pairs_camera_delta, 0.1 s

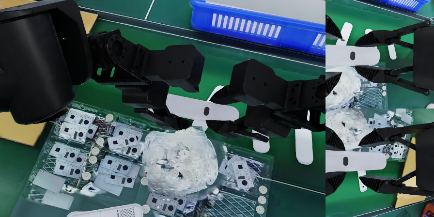R 97 7 635, -56 7 82, 22 -95 23, 36. L 46 -5 639, 59 31 75, -22 95 -22, 56. Camera 762, 0 -52 -85

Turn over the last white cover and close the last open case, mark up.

R: position x=+0 y=+0 z=+0 rotation rx=+0.0 ry=+0.1 rz=+0.0 grip=-10 | L: position x=+1 y=+1 z=+2 rotation rx=+0.1 ry=+0.2 rz=+0.0 grip=-4
